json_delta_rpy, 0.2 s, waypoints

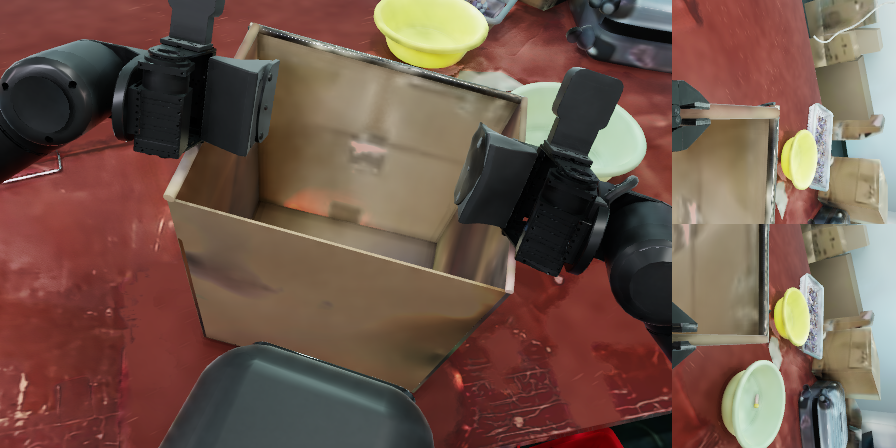R 562 -144 459, 91 7 -41, 4 -100 -9, 5. L 542 235 485, 90 9 -42, 7 -100 -5, 5. Camera -14 -24 910, 64 11 -76, 27 -96 9

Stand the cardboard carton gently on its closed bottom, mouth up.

{"right": {"position": {"x": 9.4, "y": -4.2, "z": -10.4}, "rotation": {"roll": -0.2, "pitch": 1.4, "yaw": 0.1}, "grip": 0.00}, "left": {"position": {"x": 10.6, "y": -5.2, "z": -2.2}, "rotation": {"roll": -0.2, "pitch": 1.4, "yaw": -0.1}, "grip": 0.00}}
